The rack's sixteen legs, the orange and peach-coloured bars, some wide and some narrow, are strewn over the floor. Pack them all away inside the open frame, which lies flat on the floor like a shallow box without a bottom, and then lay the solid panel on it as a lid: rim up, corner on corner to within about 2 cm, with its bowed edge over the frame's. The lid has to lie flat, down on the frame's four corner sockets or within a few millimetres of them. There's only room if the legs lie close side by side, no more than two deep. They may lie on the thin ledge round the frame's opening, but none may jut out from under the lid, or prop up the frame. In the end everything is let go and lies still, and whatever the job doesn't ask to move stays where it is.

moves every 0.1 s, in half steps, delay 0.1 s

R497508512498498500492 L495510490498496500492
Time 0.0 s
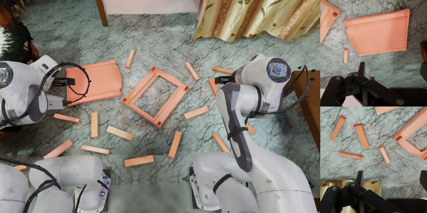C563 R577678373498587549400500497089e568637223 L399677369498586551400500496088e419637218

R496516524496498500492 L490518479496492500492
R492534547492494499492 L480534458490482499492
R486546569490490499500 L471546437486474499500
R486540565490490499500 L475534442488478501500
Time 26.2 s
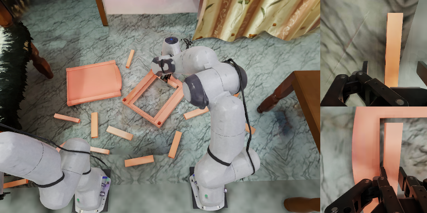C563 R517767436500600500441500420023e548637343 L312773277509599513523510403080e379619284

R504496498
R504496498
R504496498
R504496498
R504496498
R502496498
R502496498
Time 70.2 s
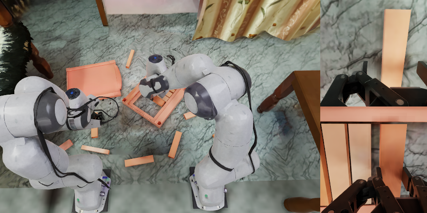C563 R495767404497600497442496419036e546626331 L408772362501600501401501484080e415612302

R508496501505502494490 L489504491
R508496499 L493504491
R508496499 L499504494
R508496501 L502502496
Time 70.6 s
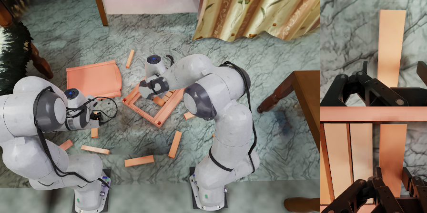C563 R495767404499600499441499419036e546626330 L406772361501600500401501483080e414612302

R508496501 L502502496
R506496499 L502502496
R504496498 L502500496
R504496498 L502500496
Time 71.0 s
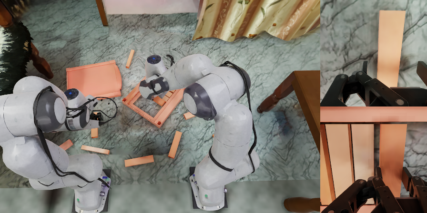C563 R495767404500600499441499419036e546626330 L406772361501600500401501484080e414612302

R504496498 L502500498
R504496498 L502500498
R504496498 L502500498
R504496498 L502500498
R504496496 L502500498
R502496496 L502500498
R502500500 L502504498
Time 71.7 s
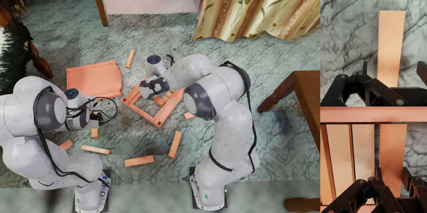C563 R495767405500600500441500419036e546626330 L406772361501600500401501484080e414612302

R502506502 L502508498
R502514504 L502508498500502500460
R500520504 L502508498500502500460
R498524504 L502506498500500500460
R498528502 L502502498500500500460
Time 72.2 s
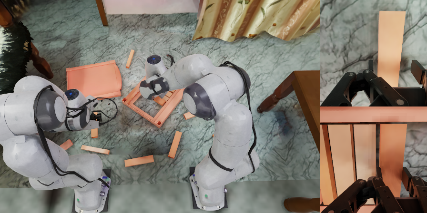C563 R496767405500600500441500419036e546627331 L406773361501600500401501484056e414612303

R498524502500500500514 L502502500500500500460
R498518502500500500510 L502500500500500500461
R498512502498500500510 L502496498500500500465
R498508502498500502507 L502496498500500500465
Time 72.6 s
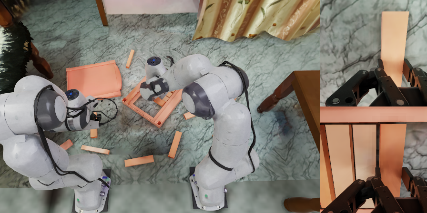C563 R496769405500600500441501419043e545627332 L406773361501600500401501485035e414612303

R498508502 L502496498500500500465
R498508502 L502496498
R498508502 L502496498
R498508502 L502496498
R498508504 L502496498
R498508504 L502496498
